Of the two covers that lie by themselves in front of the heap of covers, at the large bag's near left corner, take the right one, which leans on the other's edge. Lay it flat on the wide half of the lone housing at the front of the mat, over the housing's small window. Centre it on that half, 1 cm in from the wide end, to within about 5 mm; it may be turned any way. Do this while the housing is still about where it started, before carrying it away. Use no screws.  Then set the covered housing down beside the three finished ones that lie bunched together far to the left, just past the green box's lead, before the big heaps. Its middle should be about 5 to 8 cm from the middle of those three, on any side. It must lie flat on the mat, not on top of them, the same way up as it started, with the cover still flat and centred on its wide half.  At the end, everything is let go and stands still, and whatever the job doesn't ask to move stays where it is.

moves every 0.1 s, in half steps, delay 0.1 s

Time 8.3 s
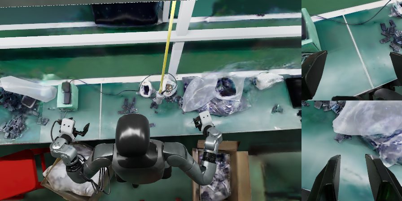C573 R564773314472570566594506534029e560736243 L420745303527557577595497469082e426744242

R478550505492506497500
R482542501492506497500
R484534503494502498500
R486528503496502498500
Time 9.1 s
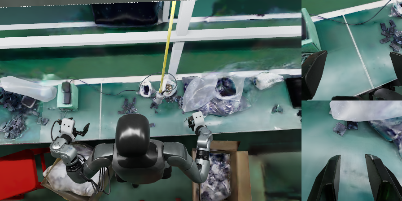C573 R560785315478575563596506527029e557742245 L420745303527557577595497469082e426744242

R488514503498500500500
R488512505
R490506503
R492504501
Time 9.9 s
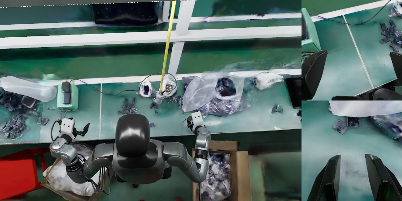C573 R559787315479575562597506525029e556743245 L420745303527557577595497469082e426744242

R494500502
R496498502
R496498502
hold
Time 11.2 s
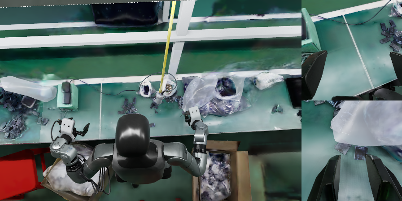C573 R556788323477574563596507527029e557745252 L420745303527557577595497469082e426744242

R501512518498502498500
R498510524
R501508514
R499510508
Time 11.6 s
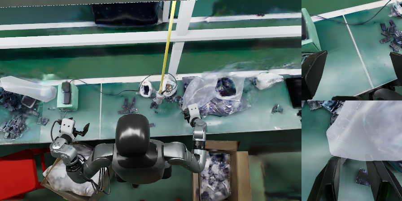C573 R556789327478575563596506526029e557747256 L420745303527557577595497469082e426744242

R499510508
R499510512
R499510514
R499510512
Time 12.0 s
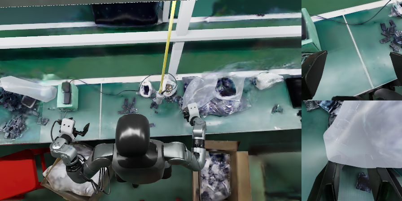C573 R555791328479575562596506526029e556747257 L420745303527557577595497469082e426744242

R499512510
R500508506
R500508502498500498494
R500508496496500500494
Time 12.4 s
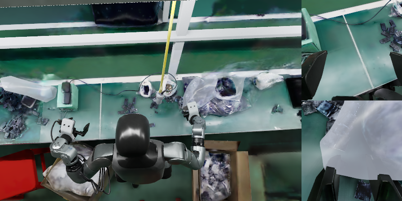C573 R555791330479574563596505526028e556748259 L420745303527557577595497469082e426744242

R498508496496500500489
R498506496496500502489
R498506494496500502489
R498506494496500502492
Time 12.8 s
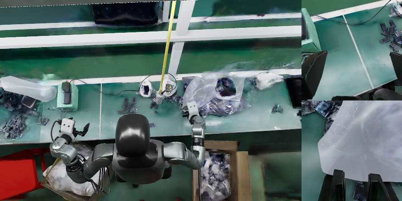C573 R556792331480575563596504526014e556748259 L420745303527557577595497469082e426744242

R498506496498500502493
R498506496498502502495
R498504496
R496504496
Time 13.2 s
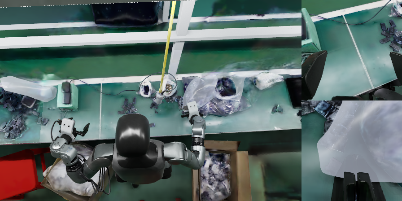C573 R556792331480575563596504526000e556748259 L420745303527557577595497469082e426744242

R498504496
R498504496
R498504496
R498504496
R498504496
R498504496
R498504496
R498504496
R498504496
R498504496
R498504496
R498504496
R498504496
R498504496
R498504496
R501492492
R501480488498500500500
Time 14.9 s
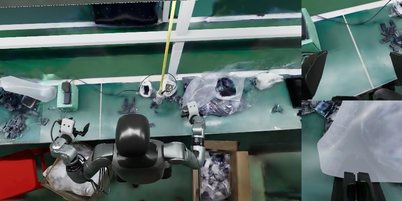C573 R556792331480575563596504526000e556747259 L420745303527557577595497469082e426744242

R508464470500500496532
R519452461504500494532
R520452467511498493520
R517462481512498495500
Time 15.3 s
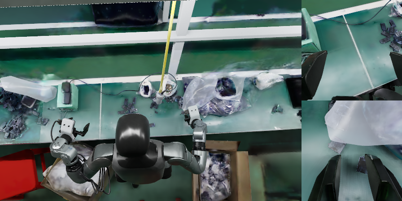C573 R557789322481578559597505525030e557746253 L420745303527557577595497469082e426744242

R515472487512498495500
R513476493512498497500
R510478497510498497500
R508480501510498497500
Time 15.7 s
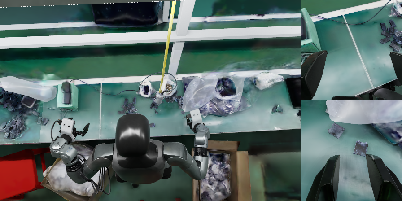C573 R559787317482578560597503525031e557743248 L420745303527557577595497469082e426744242

R508484501510498497500
R508486501510498497500
R510488501508500495500
R512488499508500495500
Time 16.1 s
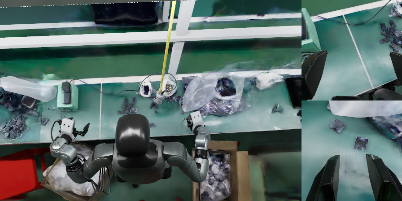C573 R560787315482577561597503526031e557742245 L420745303527557577595497469082e426744242

R510486503508500495500
R507484509508498497500
R507484513508498497500
R507486511508498497500
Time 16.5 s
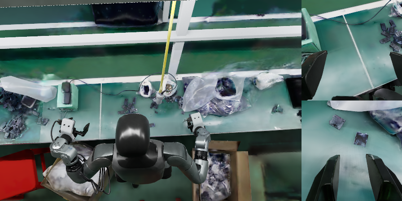C573 R560787314481577561597503526031e556742244 L420745303527557577595497469082e426744242

R509486511506500494500
R509488511506500494500
R506490506
R504492506
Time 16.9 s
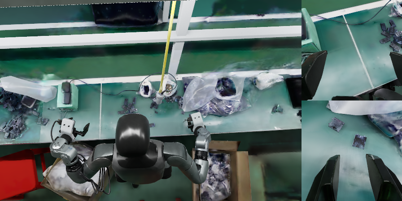C573 R560786314482576563597502526031e556742244 L420745303527557577595497469082e426744242

R502494504
hold
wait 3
R501508512500512500500
R501516522500522500500
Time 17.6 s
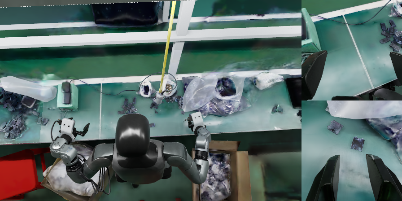C573 R561786315483575564597500525031e556742244 L420745303527557577595497469082e426744242

R499520522498526502500
R497518510496516502500
R498518506498514502500
R495518508498512500500
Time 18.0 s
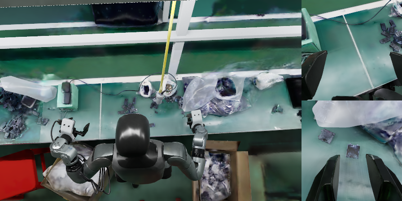C573 R561788319492575566599500513031e553746247 L420745303527557577595497469082e426744242

R495520508498514502500
R498518506496512500500
R496514502498508502500
R496514502498508502500
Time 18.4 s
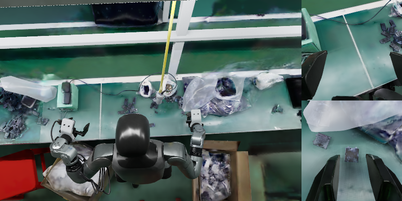C573 R562790320497575566600500505031e551748249 L420745303527557577595497469082e426744242

R494516504498510502500
R494516506498508502500
R494512502498504502494
R494510500498500502494
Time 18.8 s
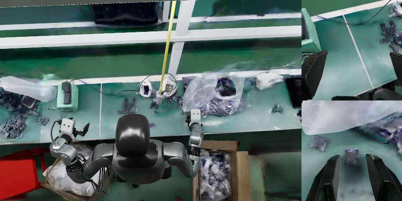C573 R562791321500575566600500499030e549750250 L420745303527557577595497469082e426744242

R492506499498500502489
R492506499498498500489
R492504499498498500489
R490504501498498502490
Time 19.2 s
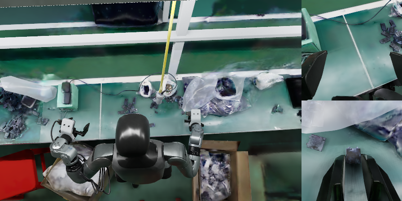C573 R562792321502575566600499498017e549750250 L420745303527557577595497469082e426744242

R490504499498498502491
R492504499500498502494
R494504498500500502494
R496504498500500502504
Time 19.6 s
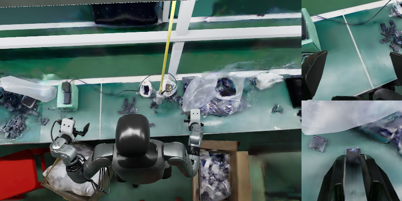C573 R561792322501575566600500499017e549750250 L420745303527557577595497469082e426744242

R498504496
R500504496
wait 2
R500486500
R500472502
R498466500
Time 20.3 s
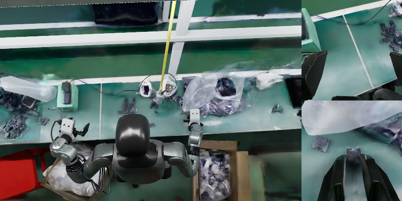C573 R561792321500576565600500499017e549750250 L420745303527557577595497469082e426744242

R500462506
R488462503506484498500
R478462499504468498500
R466466496504458498500
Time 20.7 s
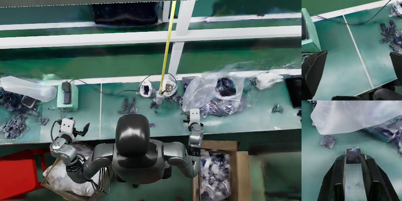C573 R559787319497577564600500504017e551749249 L420745303527557577595497469082e426744242

R456472497506454500500
R452476497508452503500
R452480497508452501500
R452482497508452501500
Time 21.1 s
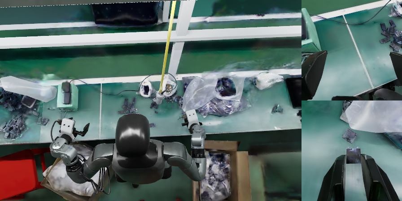C573 R553784317480577561595501530017e556743247 L420745303527557577595497469082e426744242

R454484497506454500500
R458486497506454498500
R458490497506454498500
R458492495506454498500
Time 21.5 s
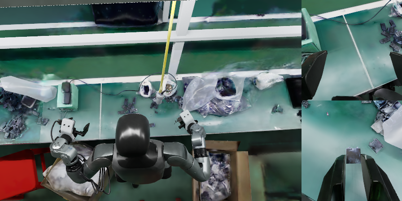C573 R544783315462576553583502556017e560739247 L420745303527557577595497469082e426744242

R458492495504454498500
R456492497504454498500
R456492499506454498500
R456496497506454498500
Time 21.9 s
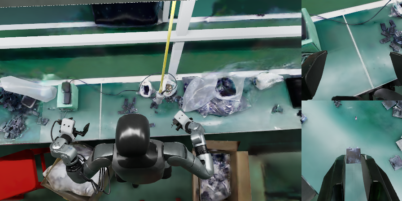C573 R536783313449575541565503576017e563737250 L420745303527557577595497469082e426744242

R458496497506454498500
R458498497506452498500
R458498497504452500500
R458500497504454500500
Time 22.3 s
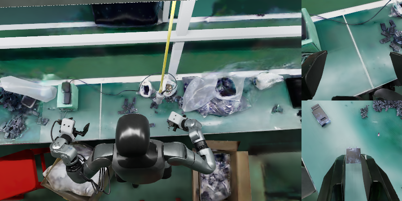C573 R528783311439575526541502591017e565737255 L420745303527557577595497469082e426744242

R458500495504454498500
R458502495504454498500
R462504495504456498500
R476502498504470500500
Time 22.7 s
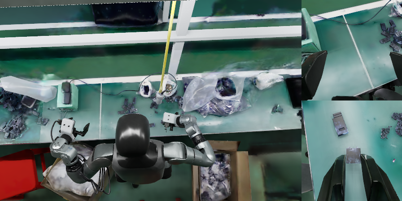C573 R520784310434575508514502599017e565738263 L420745303527557577595497469082e426744242

R480502499504476500500
R480500503504478500500
R480498507506478500500
R484498505506480500500
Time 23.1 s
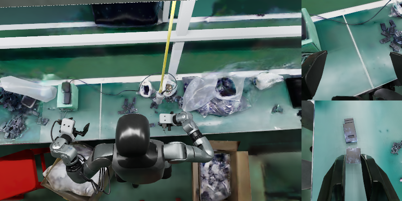C573 R516785308434575497499502600017e564739267 L420745303527557577595497469082e426744242

R488498505506484500500
R487498507506486500500
R487498509506486500500
R485496509506484502500
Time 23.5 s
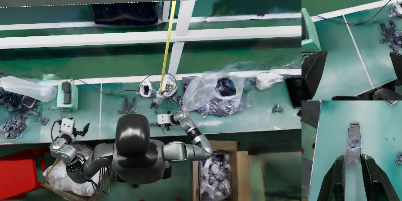C573 R513786307434575491489503599017e563740270 L420745303527557577595497469082e426744242

R489496509506488502500
R495494510506494502500
R499492512
R497490512506500500500
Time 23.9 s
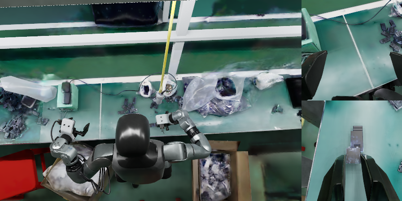C573 R512786307435574487483503599017e563741272 L420745303527557577595497469082e426744242

R499490512
R499490514506500500500
R499492512
R499494510
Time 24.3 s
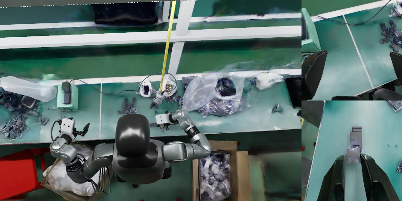C573 R512786307435575487483502599017e563741272 L420745303527557577595497469082e426744242

R500498506
R500498504
hold
hold
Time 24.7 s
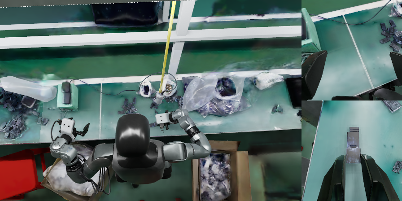C573 R512785308435575488483501599017e563741272 L420745303527557577595497469082e426744242

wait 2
R496502500 L500500500500500500460
R492504497 L500500500500500500460
R490506497 L500500500500500500466
R486508495 L500500500500500500485
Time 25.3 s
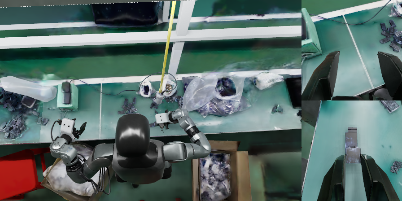C573 R511786309435575489483500599017e562741273 L420745303527557577595497469045e426744242

R488508495 L500500500500500500495e499488484
R488506493 Le499484482
R490506493 L504498500
R490506495 L502496502
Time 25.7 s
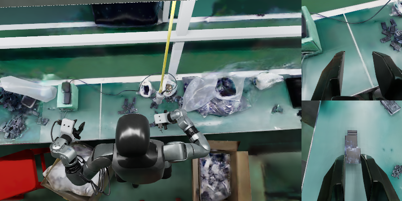C573 R510786308435575489483500599017e562742273 L420745303527558577595497469035e426743240

R492508495
R494508496
R494510496 Le499482482
R492510495 Le499482482
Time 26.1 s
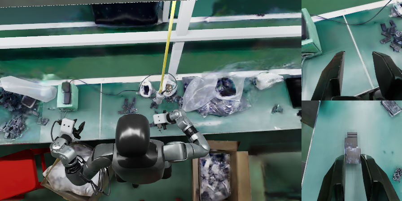C573 R509787308435575489483500599017e561743273 L420745303527557578595498469035e426742240

R492510495
R494512494
R496512494
R496510494
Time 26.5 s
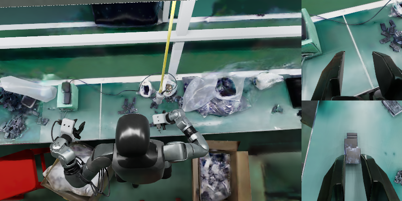C573 R508788308435575489484500599017e560743273 L421745303527557578595497469035e425741238

R496508494
R496506494
R496504496 Le499490492
R496504496 Le499492492
